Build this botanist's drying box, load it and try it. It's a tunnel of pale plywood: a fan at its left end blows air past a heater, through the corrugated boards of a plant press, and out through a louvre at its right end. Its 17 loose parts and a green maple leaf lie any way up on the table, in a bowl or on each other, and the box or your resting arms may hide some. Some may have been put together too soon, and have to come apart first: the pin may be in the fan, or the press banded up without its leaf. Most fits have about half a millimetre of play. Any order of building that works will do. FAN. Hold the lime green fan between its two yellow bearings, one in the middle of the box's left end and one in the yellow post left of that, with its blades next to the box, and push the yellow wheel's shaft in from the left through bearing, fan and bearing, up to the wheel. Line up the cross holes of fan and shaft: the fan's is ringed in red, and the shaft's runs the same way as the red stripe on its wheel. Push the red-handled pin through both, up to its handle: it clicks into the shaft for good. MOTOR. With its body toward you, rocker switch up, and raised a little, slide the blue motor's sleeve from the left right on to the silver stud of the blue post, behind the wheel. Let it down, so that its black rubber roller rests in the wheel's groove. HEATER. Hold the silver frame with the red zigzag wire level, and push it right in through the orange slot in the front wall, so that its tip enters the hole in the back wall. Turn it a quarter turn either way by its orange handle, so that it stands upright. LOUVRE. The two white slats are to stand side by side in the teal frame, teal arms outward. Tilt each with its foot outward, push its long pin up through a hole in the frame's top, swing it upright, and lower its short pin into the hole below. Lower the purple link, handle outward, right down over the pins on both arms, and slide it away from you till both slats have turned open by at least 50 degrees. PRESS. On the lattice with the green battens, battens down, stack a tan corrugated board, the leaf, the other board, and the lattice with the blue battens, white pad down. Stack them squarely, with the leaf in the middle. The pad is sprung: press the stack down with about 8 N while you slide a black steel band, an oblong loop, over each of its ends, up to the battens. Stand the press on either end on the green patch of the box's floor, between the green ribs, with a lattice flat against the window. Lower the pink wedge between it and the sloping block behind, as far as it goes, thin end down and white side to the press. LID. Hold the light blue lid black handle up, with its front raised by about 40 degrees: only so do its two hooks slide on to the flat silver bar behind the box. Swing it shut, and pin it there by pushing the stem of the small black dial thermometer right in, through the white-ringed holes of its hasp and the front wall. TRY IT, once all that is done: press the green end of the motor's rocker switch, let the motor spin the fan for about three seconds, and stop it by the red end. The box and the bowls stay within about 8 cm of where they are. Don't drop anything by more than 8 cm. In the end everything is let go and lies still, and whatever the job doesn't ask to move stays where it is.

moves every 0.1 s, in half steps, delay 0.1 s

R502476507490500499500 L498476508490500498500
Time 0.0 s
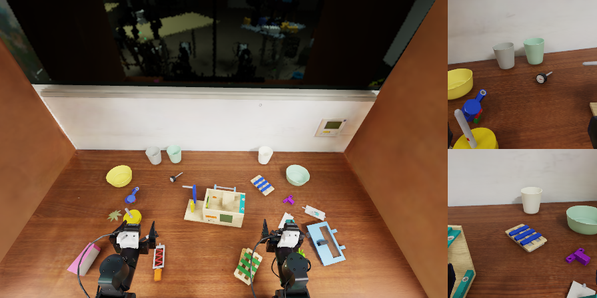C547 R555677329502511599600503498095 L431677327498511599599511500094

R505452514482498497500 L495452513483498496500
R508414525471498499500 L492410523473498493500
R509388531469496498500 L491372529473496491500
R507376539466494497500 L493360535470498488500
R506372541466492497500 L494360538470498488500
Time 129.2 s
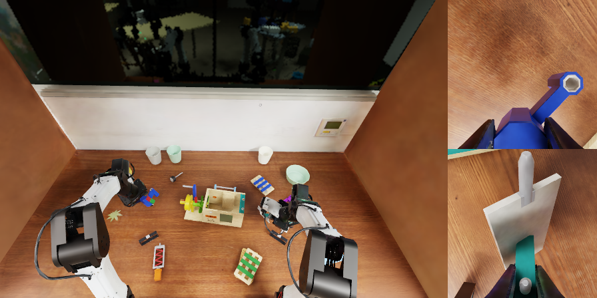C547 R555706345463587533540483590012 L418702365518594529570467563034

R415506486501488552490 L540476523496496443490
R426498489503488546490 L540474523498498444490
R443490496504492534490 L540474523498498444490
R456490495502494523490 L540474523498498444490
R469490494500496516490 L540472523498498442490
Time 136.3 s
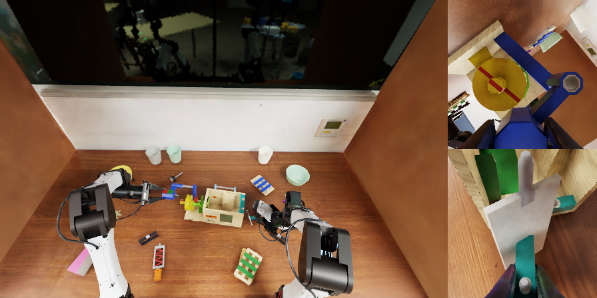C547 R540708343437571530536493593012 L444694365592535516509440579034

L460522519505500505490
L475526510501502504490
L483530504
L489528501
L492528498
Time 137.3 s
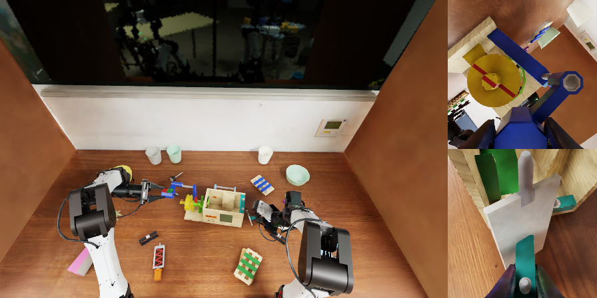C547 R540708343437571530536493593012 L444692366593533516509437577034

L506514500495500505490
L504512499495500505490
L504512499495502503490
L504512499495502503490
L504512499497502503490
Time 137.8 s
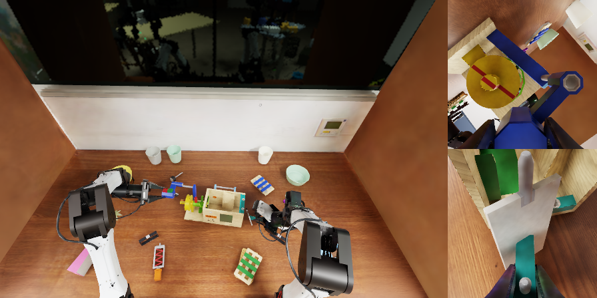C547 R540708343437571530536493593012 L444693366593533517508437577034

L504512499495502503490
L504512499
L504512499
L488518505
L474524512499502506490
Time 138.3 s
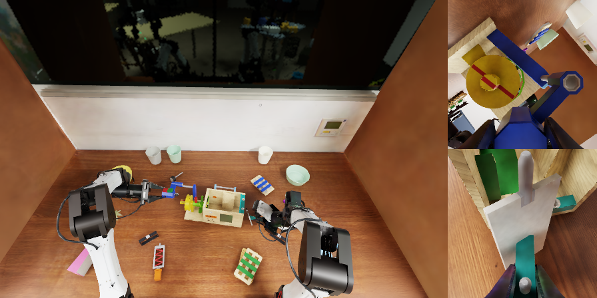C547 R540708343437571530536493593012 L444693366593533517508438578034

L465526514
L460530512
L470524505
L482518499503500505490
L486514497
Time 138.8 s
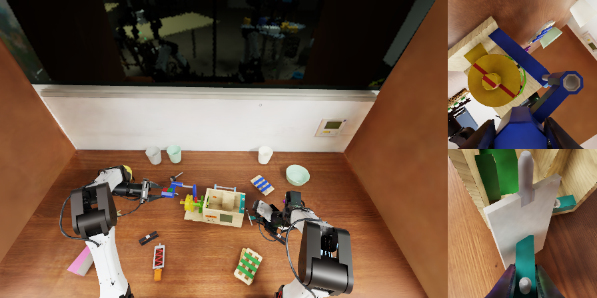C547 R540708343437571530536493593012 L444693366593533514510438578034

L485514494
L491512494
L497506495500498502490
L499500498
L496500499
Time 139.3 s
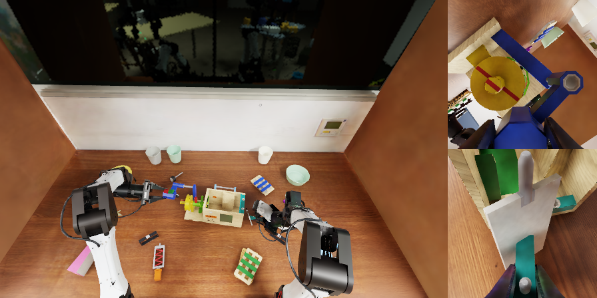C547 R540708343437571530536493593012 L446694366593533513511438577034

L492500498
L485500500
L484500500
L482500499
L481500501
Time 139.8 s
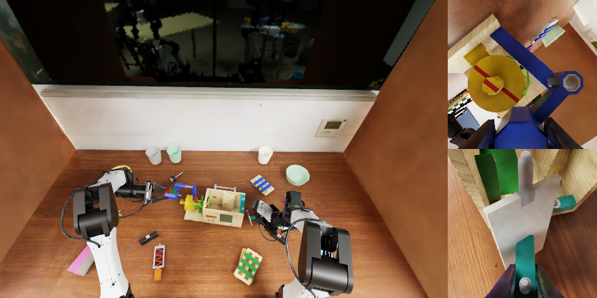C547 R540708343437571530536493593012 L447694366593533513511438578034

L481502501
L481500501
L482500499
L485502500
L487502501
L490502499
L494502499
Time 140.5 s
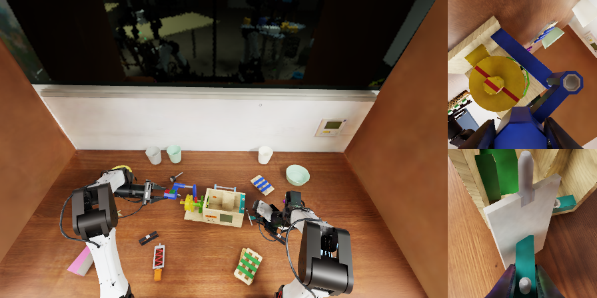C547 R540708343437571530536493593012 L446694366593534514511438578034

hold
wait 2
L504502499
L511500497
L511500497
L517498496
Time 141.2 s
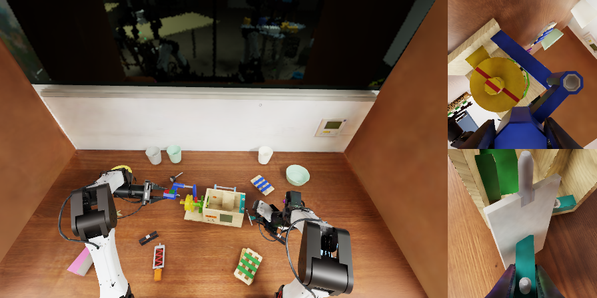C547 R540708343437571530536493593012 L446694365593534515511437577034

L520500495
L522500495
L528498495494502499490
L530498495494502499490
L531498493495502497490
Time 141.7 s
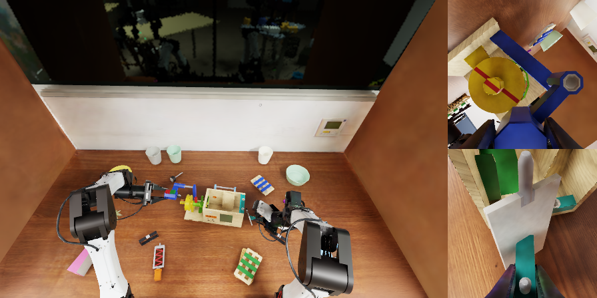C547 R540708343437571530536493593012 L447694365592535516510437577034

L531500493495502497490
L530500495495502497490
L530500495495502497490
L531500493494502499490
L529498493494502499490
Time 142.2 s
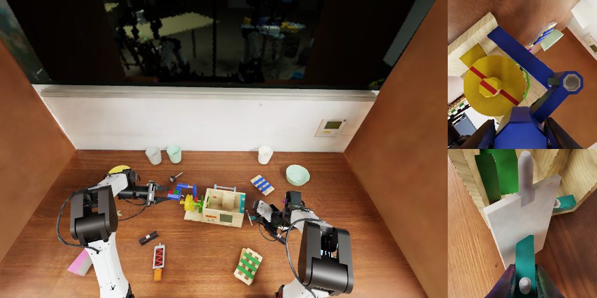C547 R540708343437571530536493593012 L450694365592535517510437577034

L528500495494502499490
L528500495494502499490
L531500493495502497490
L531500493495502497490
L528500495495502497490
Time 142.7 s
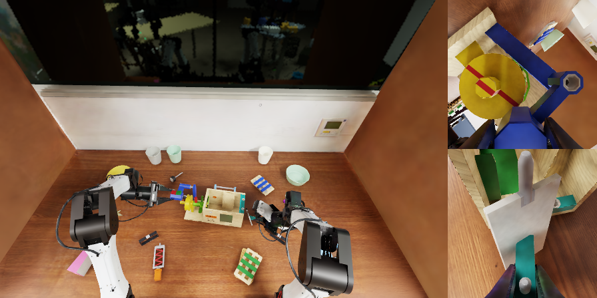C547 R540708343437571530536493593012 L453694364592535517510437577034

L528500497494502499490
L523502498494502499490
L517500498
L515502498
L515502500
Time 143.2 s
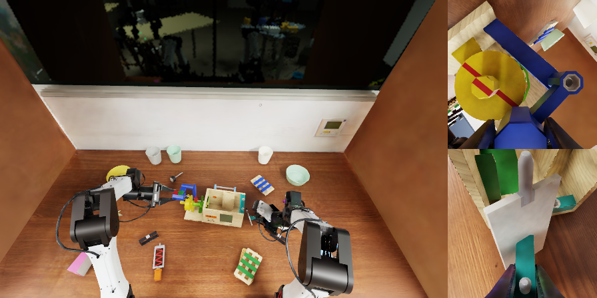C547 R540708343437571530536493593012 L455694364592535517509438578034

L515502500
L515502500
L511502499
L506502500
L506502500
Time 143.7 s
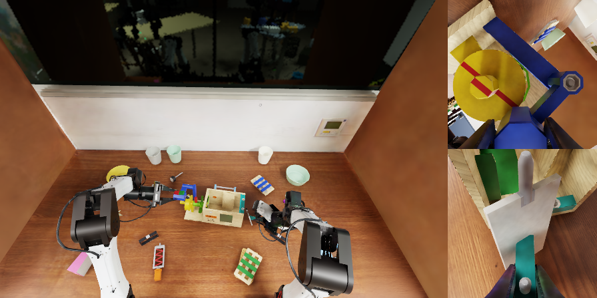C547 R540708343437571530536493593012 L456694364592535516509439579034

L506502500
L504502501
L499502504500504500490
L497500505
L496502507
L498504510507504498490
L498504510507504498490
L498504508507504498490
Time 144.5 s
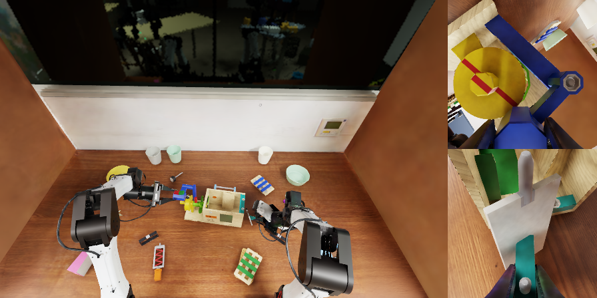C547 R540708343437571530536493593012 L456693364592536515510441580034

L498504508507504498490
L498504508507504498490
L498504508507502498490
L498502508506502500490
L499502504
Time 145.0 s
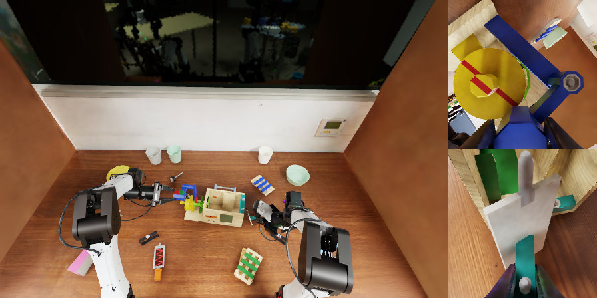C547 R540708343437571530536493593012 L456693364593535514510440579034

L499502504
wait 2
L504500499
L509498496500502500490
L514500493
L518502492498504500490
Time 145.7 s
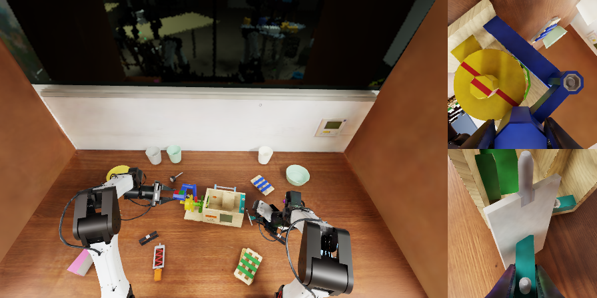C547 R540708343437571530536493593012 L456694364593535514511439578034

L521502491
L521500489496504499490
L523500489494504499490
L523500489494504499490
L523500489494504499490
L523500489494504499490
L523500489494504499490
L523500489494504499490
L523500489494504499490
L523500489494504499490
L523500489494504499490
L514500493
L496500501496502499490
L486500507
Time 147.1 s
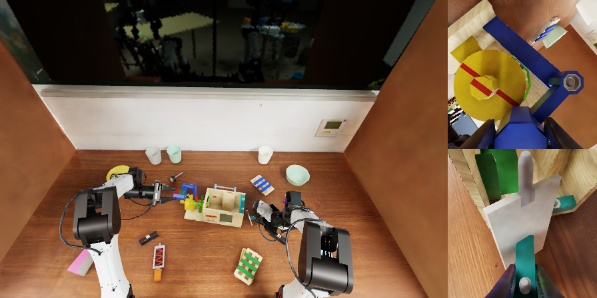C547 R540708343437571530536493593012 L456694365593535514511439578034

L488500505
L488502505
L491502504
L491502502
L491500502
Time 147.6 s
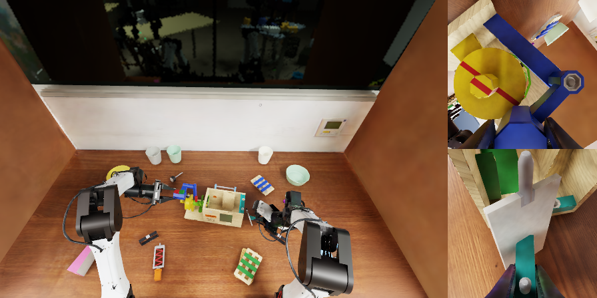C547 R540708343437571530536493593012 L456694365593534512512439578034

L491500502
L493500502
L493500502
L494500500
L494500500
L499500498
L505500495
L506498493
L511500490498502501490
L518498488
L520498487
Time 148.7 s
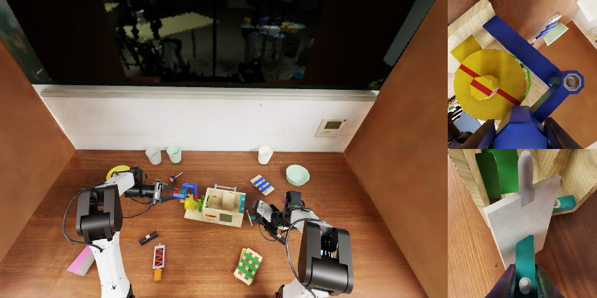C547 R540708343437571530536493593012 L456694365593534512512438577034

L522498485494502500490
L525500482492502500490
L528498480492504500490
L532500479490504499490
L534500480490504499490
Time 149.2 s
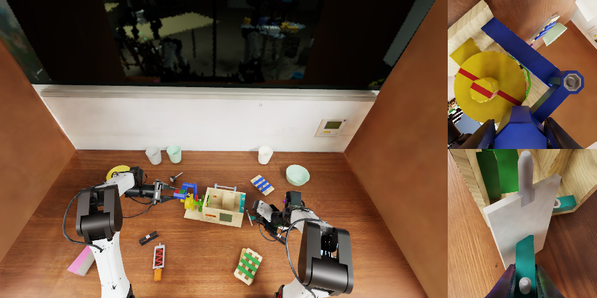C547 R540708343437571530536493593012 L456694366593533513512436576034

L534500480490504499490
L533498477488504499490
L533498477488504499490
L533498477488504499490
L533498477488504499490
L533498475488504499490
L533498475488504499490
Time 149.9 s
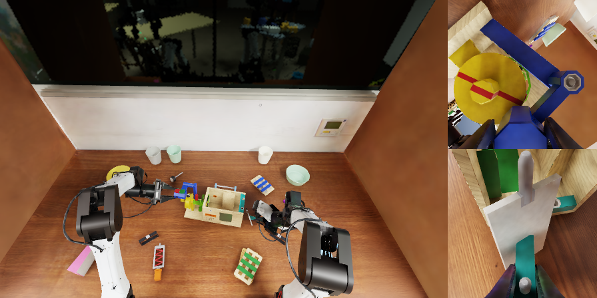C547 R540708343437571530536493593012 L456694366593533513512436576034

L531498475487506501490
L531498475487506501490
L532498479490506499490
L521500491492504500490
L513500499494502500490
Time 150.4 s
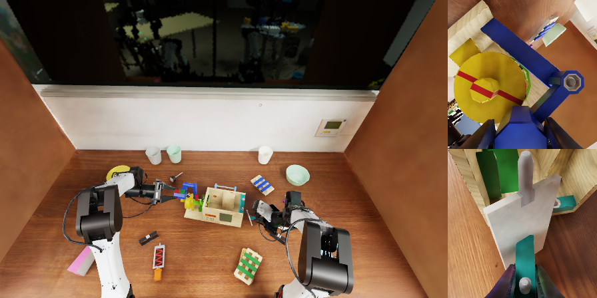C547 R540708343437571530536493593012 L456694366593533513512436576034

L509502506
L505496512502502499490
L502490515511502497490
L504496507511502497490
L510500502512502495490
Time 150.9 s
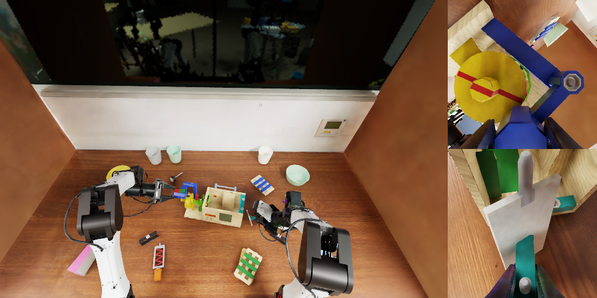C547 R540708343437571530536493593012 L456694367593534512513436576034

L511504499512502495490
L511506490508502494490
L510504486502500492490
L510502486498500493490
L510500486493500494490
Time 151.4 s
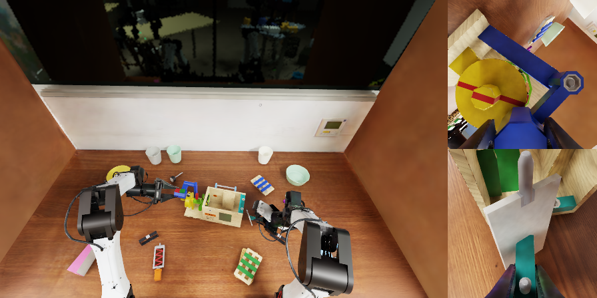C547 R540708343437571530536493593012 L456695368593533514514429569034

L510500486493500494490
L510500486493500494490
L510500486493500494490
L510500486493500494490
L510498486493500496490
L507498489492500498490
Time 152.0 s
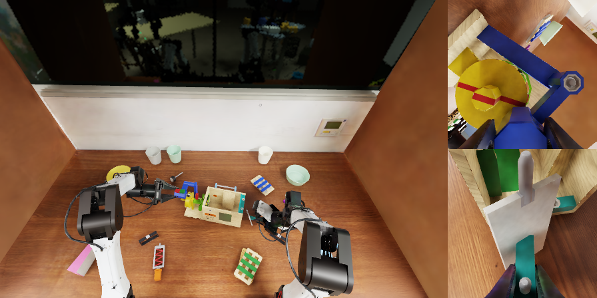C547 R540708343437571530536493593012 L456695368594531515512429569034

L504498491
L504498491
L501500496498500500490
L500500502500500500490
L500500500500500500530
L500500500500500500530
L500500502500500500524
L499498504
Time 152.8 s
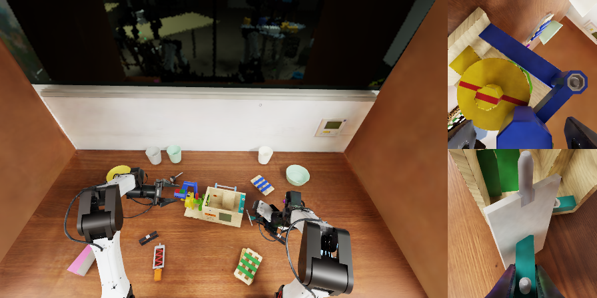C547 R540708343437571530536493593012 L457696367594530515512430570062

L499498504
L499498506
L499498504
L499496504
L499498504
L499498504
L499498504
L499498504
L499498504
L499498504
L499498504
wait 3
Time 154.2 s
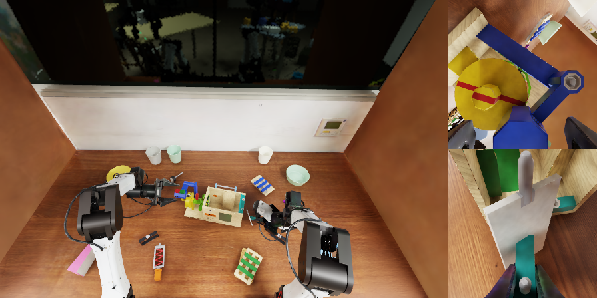C547 R540708343437571530536493593012 L457695368594530515512429569062

hold
R498494501503502497490 L482498497
R496488501507506496490 L466494495498500501500
R488494499503508497490 L456476495510502509500
R484504500499510498490 L448464495520502518500
R486510498494510499490 L460476494520504518500
R486512497493510502490 L484482475518508527500
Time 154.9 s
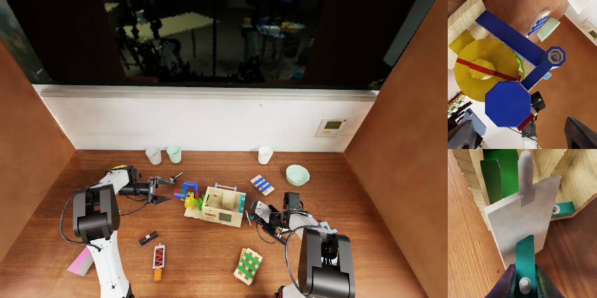C547 R538707342438571533539490592012 L451689366594532514513431571062

R484508500495510503490 L503482455516512535500
R483504502497506505490 L507480434518514544500
R484498504497504505490 L503484422518512550500
R490496508 L501500414518514552500
R492496508 L499510407516512552500
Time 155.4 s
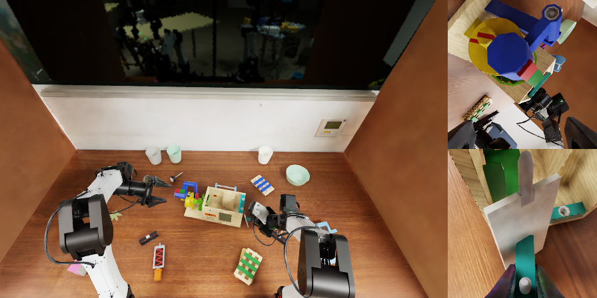C547 R536709342438571533543494590012 L451681356585551515534426558062

R494496507 L496520427510510540500
R494496507 L495526424509508537500
R494496507 L494530420509508537500
R494496507 L497528417507508537500
R497496505 L494526418511508538500
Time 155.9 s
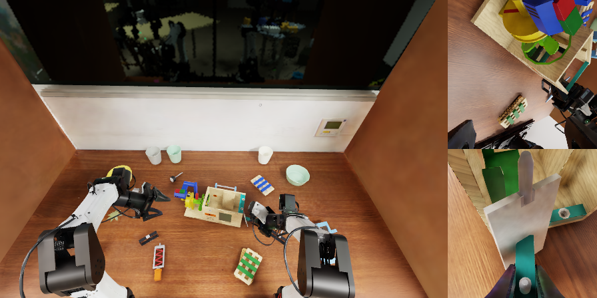C547 R535708342438571534543494590012 L451681342574566516551430550062

R497496505 L493532414510508540500
R499498504 L491536413509508537500
R499498504 L491538415508506539500
R499498504 L489544413508504539500
L489546415507502539500
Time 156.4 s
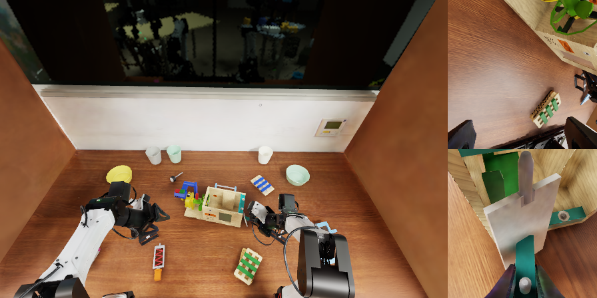C547 R535708342438571534543494590012 L452682323559578521569438538062

L484548416505502538500
L482552417503500538500
L482554417502500540500
L480558416504500542500
L476562417507498545500
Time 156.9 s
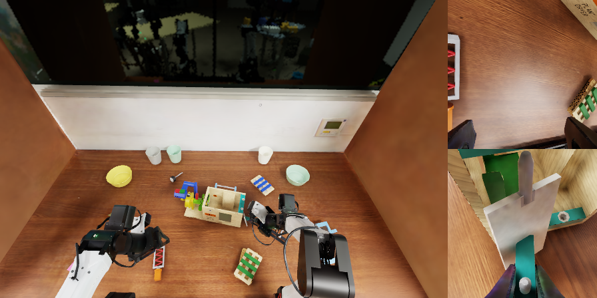C547 R535708342438571534543494590012 L453687306544586526582450527062

L471558435504494540500
L467562444508492543500
L466568448510490548500
L464558462508486541500
L458540495507476531500
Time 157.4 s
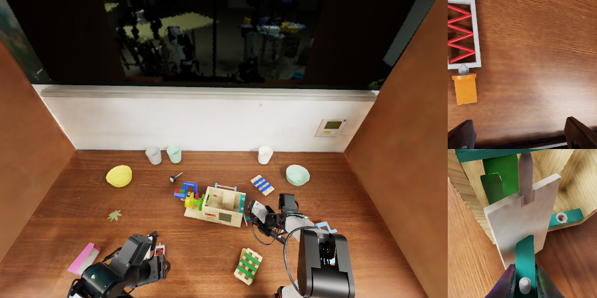C547 R535708343438571534543494590012 L454694292531590530592464513062

L460524512505474520500
L469522509502482515500
L476522504501488513500
L479522503499492512500
L479522501499492512500
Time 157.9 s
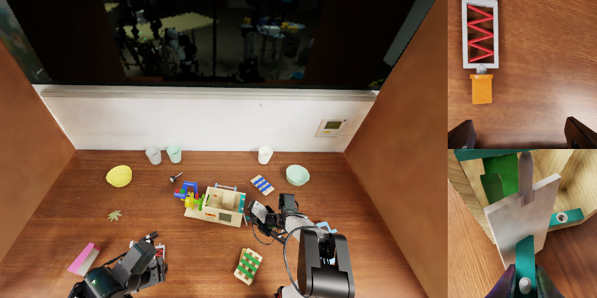C547 R535708343438571534543494590012 L451696292522591534593470521062

L483518502499494510500
L489510501500496506500
L496506501
hold
hold
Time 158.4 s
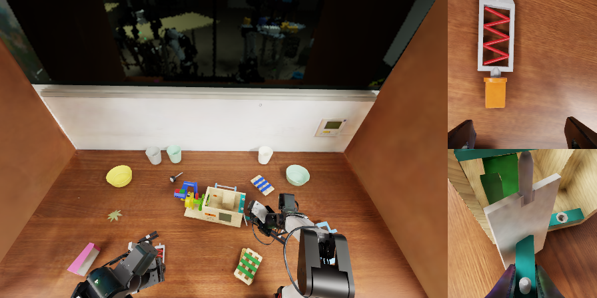C547 R535708343438571534543494590012 L449698292517592535594474523062

hold
hold
R497496497501500502490
R493492494503500505490
R489488493502502509490
R488486491501502511490
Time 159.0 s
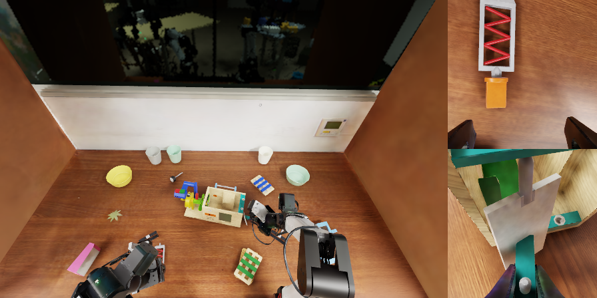C547 R534707344437569535543493590012 L449698292517592535594474523062

R490486489501502513490
R490482491502502515490
R491478494504502516490
R491476494504502517490
R491478496503500513490
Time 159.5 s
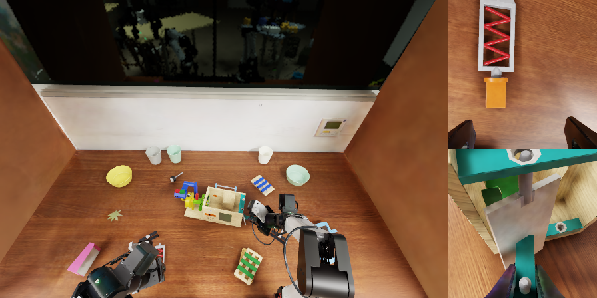C547 R533707343435567535544495590012 L449698292517592535594474523062

R488480499503498511490
R490480499504498509490
R492480500504498509490
R494480500506498510490
R494480500506500510490
R492480500504498509490
R492480500504498509490
R494482500504498509490
R494484500504498507490
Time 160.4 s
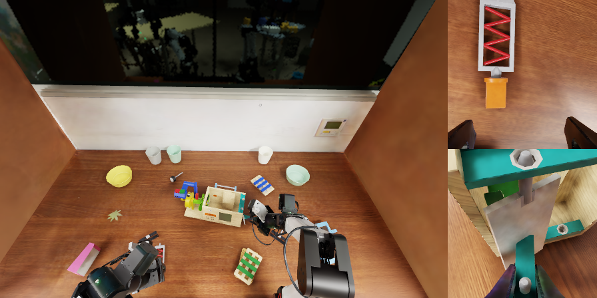C547 R533705343432564536544497590012 L449698292517592535594474523062

R496490499
hold
R500504498
R500504498
R500504498
R502504499
R502504499
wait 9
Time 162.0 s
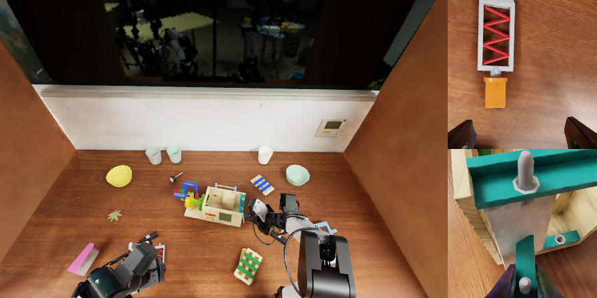C547 R532704344431562537544496590012 L449698292517592535594474523062

hold
R499508496497502503490
R499514496496502507490
R498518493493502513490
R494524490490502516490
R492518492493500519490
R493512494496500517490
R493506496497500518490
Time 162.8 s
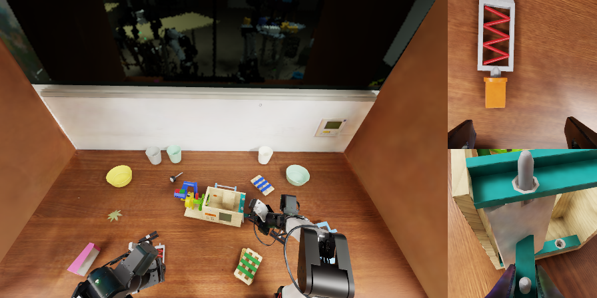C547 R531704344427558537543496590012 L449698292517592535594474523062

R492502498498502516490
R493502496496502515490
R495502495495502513490
R495502495495500511490
R495502497495500511490
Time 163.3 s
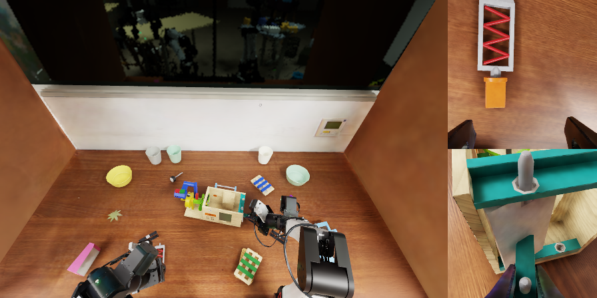C547 R531704344426555539544496590012 L449698292517592535594474523062

R495502497495500511490
R495502497495500511490
R495502497496500509490
R497502497497500505490
hold
